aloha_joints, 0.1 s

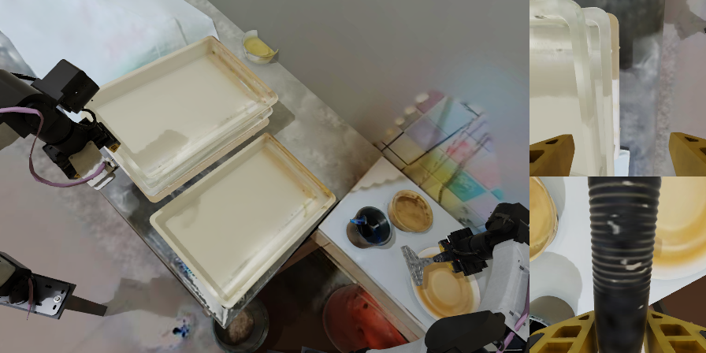R joints -28 104 99 -74 6 32, 327 -590 174, 11 -18 -98, -87 -50 -1, 27. L joints -17 85 91 -82 8 104, 275 295 235, 19 -20 -96, -83 50 -27, 61. Camera 0 1 884, 48 -8 -87, 23 -95 22
[-0.288, 1.492, 1.597, -1.432, 0.138, 1.818, 0.65, -0.482, 1.823, 1.723, -1.288, 0.107, 0.562, 0.28]

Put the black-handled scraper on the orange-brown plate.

[-0.288, 1.492, 1.597, -1.432, 0.138, 1.818, 0.65, -0.644, 1.930, 1.762, -1.113, 0.078, 0.544, 0.00]
